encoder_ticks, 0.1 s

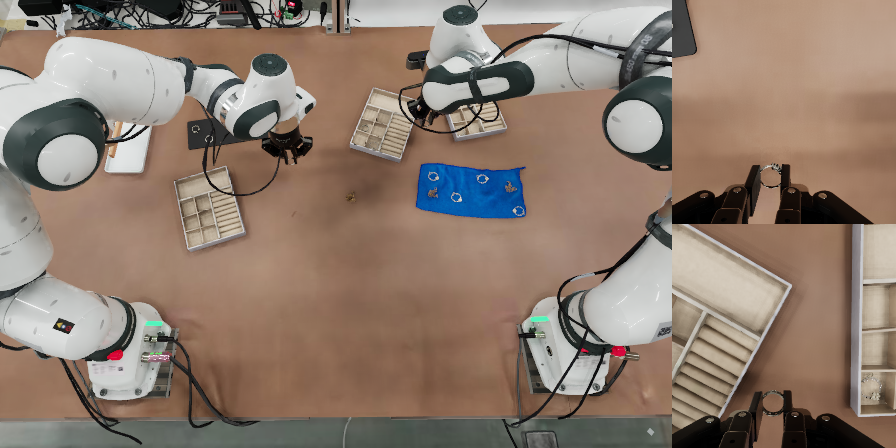R joints 15 30 13 -109 -10 138 24, 560 -239 73, -1 -1 -100, 16 -99 0, 21. L joints -23 28 -17 -116 12 142 -48, 453 144 56, -4 -1 -100, 1 -100 1, 21. Camera -113 14 1035, 35 1 -93, -1 -100 -1
2218,2392,2190,810,1938,3621,2321,21,1782,2372,1856,725,2184,3668,1505,21

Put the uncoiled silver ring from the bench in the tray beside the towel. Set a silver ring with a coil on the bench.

2151,2391,2179,813,1949,3626,2226,0,1694,2392,1868,760,2218,3660,1401,0
